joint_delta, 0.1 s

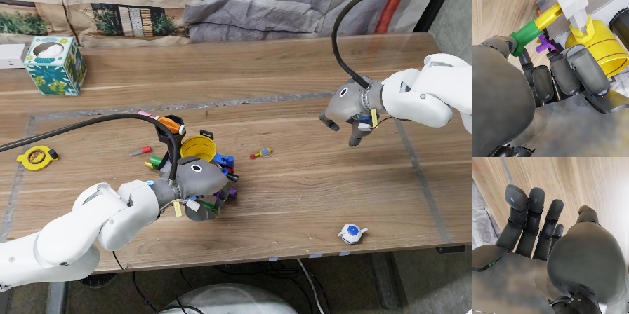R joints 85 -75 -160 -124 -24 1 29, 504 -274 207, -14 6 -99, 89 44 -10, 39, tips -71 139 237, -72 189 234, -92 134 186, -105 129 163, -107 127 139. L joints 19 64 72 -144 37 31 -26, 379 3 136, 3 -2 -100, 91 -41 4, 6, tips -66 153 215, -65 170 216, -36 153 135, -15 153 131, 1 157 123. Camera 23 -17 876, 55 -3 -84, -5 -100 0

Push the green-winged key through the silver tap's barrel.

R500500500500500500500503t500500500i500500500r500500500 L502512497502496489513494t500500500m500500500l500500500
